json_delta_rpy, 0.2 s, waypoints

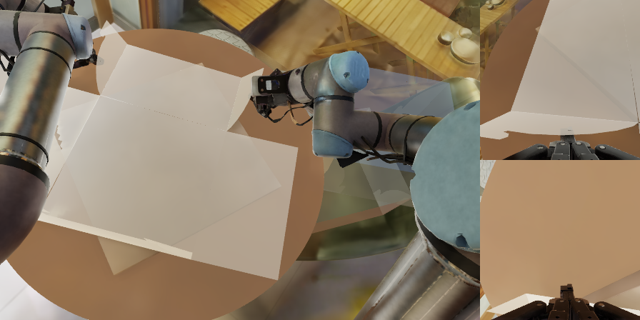R 654 -294 60, 50 25 -83, -72 65 -24, 0. L 859 52 55, -3 -56 -83, -88 41 -24, 1. Camera 217 52 751, 36 -31 -88, -36 -91 18

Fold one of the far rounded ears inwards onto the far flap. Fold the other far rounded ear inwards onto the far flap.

{"right": {"position": {"x": 12.5, "y": 15.5, "z": 13.2}, "rotation": {"roll": -1.0, "pitch": 1.5, "yaw": 0.5}}, "left": {"position": {"x": -7.0, "y": -18.0, "z": 16.1}, "rotation": {"roll": 1.8, "pitch": -0.7, "yaw": -0.5}, "grip": 0.00}}
